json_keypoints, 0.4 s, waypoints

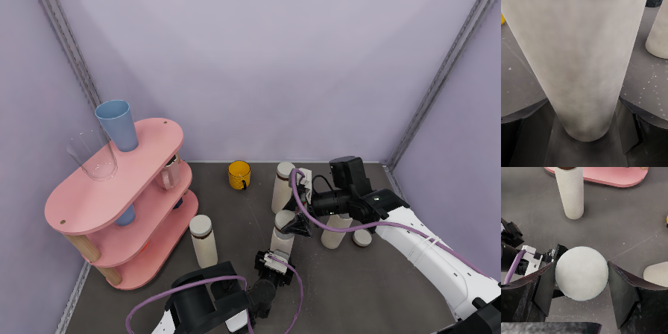R 313 -46 261, 13 89 -44, 99 -15 -2, 59. L 307 -50 49, 91 -41 -5, -41 -91 -2, 64. Camera -60 60 866, 67 -2 -74, -1 -100 2
{"right": {"points": [297.5, -153.2, 313.8, 273.6, -40.5, 261.9, 351.7, -52.5, 260.1]}, "left": {"points": [197.1, -0.8, 54.6, 289.6, -87.7, 48.0, 323.6, -11.3, 49.5]}}

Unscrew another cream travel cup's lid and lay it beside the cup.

{"right": {"points": [294.8, -154.9, 333.8, 273.6, -42.3, 285.4, 338.2, -50.0, 282.9]}, "left": {"points": [194.4, -3.2, 55.4, 290.9, -81.1, 48.0, 317.0, -22.1, 48.6]}}
